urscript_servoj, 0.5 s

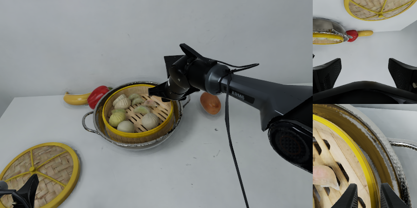R joints 34 134 -113 -15 42 33, 512 0 92, 53 18 -83, 18 -98 -10, 20. L joints 4 10 -7 -3 20 5, 191 305 188, 93 7 -36, -5 100 7, 86. Camera 9 7 551, 72 5 -70, 1 -100 -7
servoj([0.5870, 2.3330, -1.9718, -0.2635, 0.7302, 0.5792]) # right
rq_move(205) # right
servoj([0.0703, 0.1687, -0.1148, -0.0543, 0.3527, 0.0848]) # left
rq_move(36) # left

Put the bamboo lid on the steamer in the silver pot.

servoj([0.5602, 2.1490, -1.8388, -0.3364, 0.6996, 0.5628]) # right
rq_move(169) # right
servoj([0.0893, 0.4456, -0.2549, -0.0328, 0.4214, 0.1643]) # left
rq_move(68) # left
